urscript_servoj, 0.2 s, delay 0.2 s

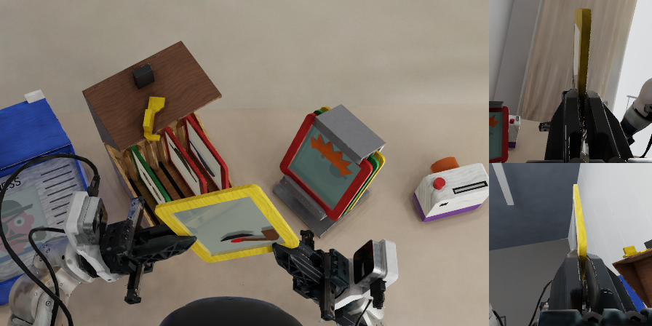R joints -17 -35 39 -11 81 -33 55, 218 -31 232, 15 66 74, 98 0 -19, 5. L joints -14 35 8 -18 -69 27 -66, 219 71 239, 9 -87 48, -98 0 20, 5. Camera -3 -3 859, 45 3 -89, 7 -100 1
servoj([-0.2888, -0.6148, 0.6828, -0.1918, 1.4215, -0.5771, 0.9671]) # right
rq_move(240) # right
servoj([-0.2372, 0.6073, 0.1409, -0.3195, -1.2019, 0.4644, -1.1491]) # left
rq_move(240) # left

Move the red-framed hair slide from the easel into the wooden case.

servoj([-0.2160, -0.6348, 0.6549, -0.0932, 1.4970, -0.5851, 1.1585]) # right
rq_move(184) # right
servoj([-0.2379, 0.6073, 0.1343, -0.3194, -1.2044, 0.4744, -1.1487]) # left
rq_move(255) # left
